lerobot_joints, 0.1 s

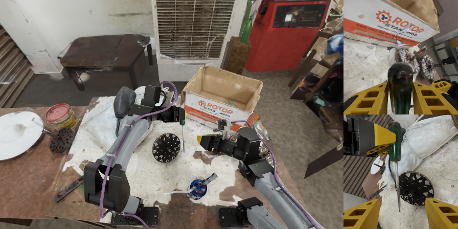R joints 15 49 32 -1 -39 33, 255 -54 237, 55 80 -25, 49 -55 -68, 51. L joints -14 86 78 -38 39 -14, 353 32 262, 37 -75 -55, -43 -66 61, 24. Camera -106 60 840, 62 2 -78, 2 -100 -1
{"right_j1.pos": 14.7, "right_j2.pos": 49.3, "right_j3.pos": 31.9, "right_j4.pos": -0.9, "right_j5.pos": -38.7, "right_j6.pos": 32.6, "right_grip.pos": 55, "left_j1.pos": -14.3, "left_j2.pos": 85.6, "left_j3.pos": 77.6, "left_j4.pos": -37.6, "left_j5.pos": 39.4, "left_j6.pos": -14.0, "left_grip.pos": 26}

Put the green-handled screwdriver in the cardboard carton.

{"right_j1.pos": 14.7, "right_j2.pos": 48.3, "right_j3.pos": 33.6, "right_j4.pos": 1.6, "right_j5.pos": -38.4, "right_j6.pos": 33.6, "right_grip.pos": 56, "left_j1.pos": -16.6, "left_j2.pos": 86.3, "left_j3.pos": 80.2, "left_j4.pos": -30.9, "left_j5.pos": 45.2, "left_j6.pos": -18.2, "left_grip.pos": 0}
